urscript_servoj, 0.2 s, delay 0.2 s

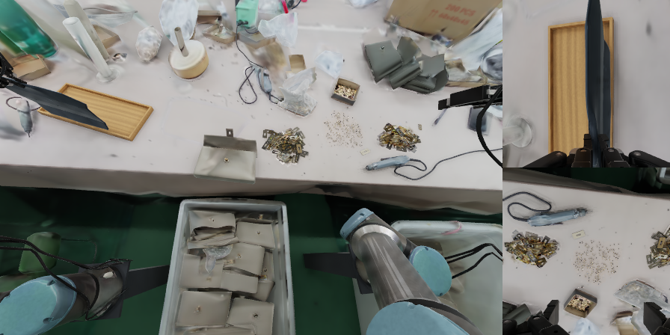R joints 44 -127 111 -96 -70 -42, 371 -545 426, 48 -1 -88, 1 100 -1, 88. L joints 104 -72 84 -118 -101 -57, 646 720 282, 32 -12 -94, -88 34 -34, 9. Camera 72 2 762, 42 -7 -91, -7 -100 4
servoj([0.7675, -2.2178, 1.9396, -1.6671, -1.2296, -0.7312]) # right
rq_move(0) # right
servoj([1.8151, -1.2573, 1.4621, -2.0657, -1.7654, -0.9926]) # left
rq_move(228) # left

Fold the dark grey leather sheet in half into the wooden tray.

servoj([1.8034, -1.2060, 1.4548, -2.1112, -1.7614, -1.0038]) # left
rq_move(255) # left
